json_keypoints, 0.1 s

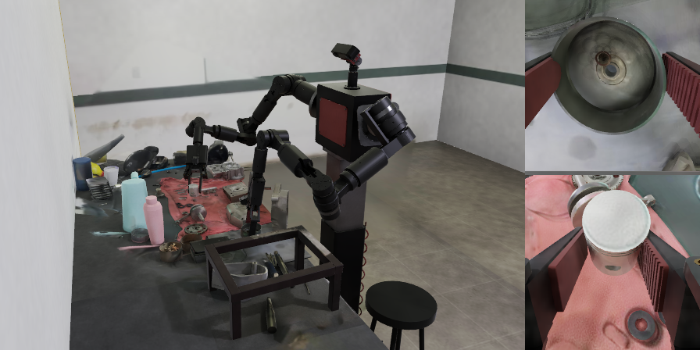R 574 -185 99, 25 72 -65, 94 -33 -1, 38. L 451 204 64, 13 -3 -99, -18 -98 1, 73. Camera 937 1676 851, -32 -88 -34, -94 34 0
{"right": {"points": [544.1, -271.5, 176.8, 547.0, -175.5, 99.2, 601.5, -194.9, 98.9]}, "left": {"points": [435.2, 207.9, 182.6, 442.7, 158.6, 63.9, 459.3, 250.1, 63.4]}}

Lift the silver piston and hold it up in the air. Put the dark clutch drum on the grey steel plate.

{"right": {"points": [538.4, -211.1, 181.4, 537.0, -115.8, 104.7, 583.1, -127.4, 104.3]}, "left": {"points": [423.8, 244.4, 168.5, 432.6, 201.2, 49.6, 446.8, 282.3, 49.7]}}
